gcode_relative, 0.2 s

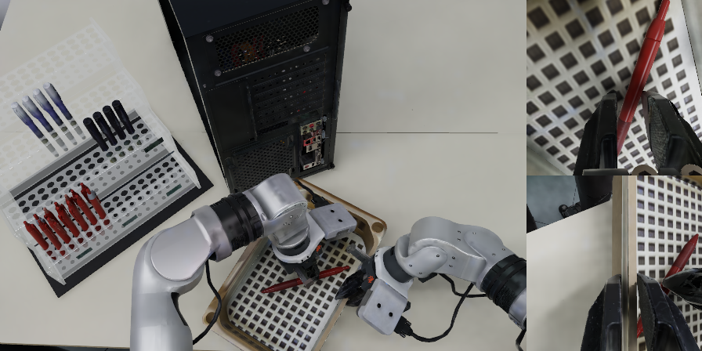R 218 -54 73, -22 59 -77, 43 77 47, 9. L 258 2 59, -16 -19 -97, -81 -54 24, 18. Camera 20 3 868, 45 8 -89, 5 -100 -7

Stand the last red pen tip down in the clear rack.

T1 G91 G1 X-0.3 Y-0.9 Z-0.5 A0.0 B0.0 C0.0 S0.0
T2 G91 G1 X-0.6 Y-0.6 Z-0.4 A0.1 B-0.4 C-0.1 S0.0
